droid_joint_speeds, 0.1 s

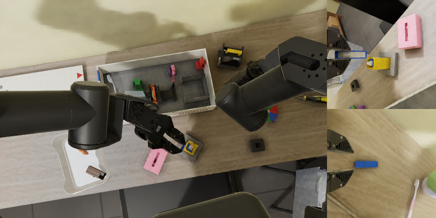R joints 84 -160 -29 -107 155 -75 -28, 434 -371 51, 30 -64 -71, -91 -42 -1, 32. L joints 62 151 41 -124 -122 -2 32, 227 -13 183, -40 -48 -78, 79 -61 -4, 16. Camera 202 34 990, 16 -3 -99, -16 -99 0

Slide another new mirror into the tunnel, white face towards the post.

[0.00, 0.00, 0.00, 0.00, 0.00, 0.00, 0.00, 0.70, 0.23, 0.13, 0.10, 0.23, -0.03, 0.17, 0.03, 1.00]
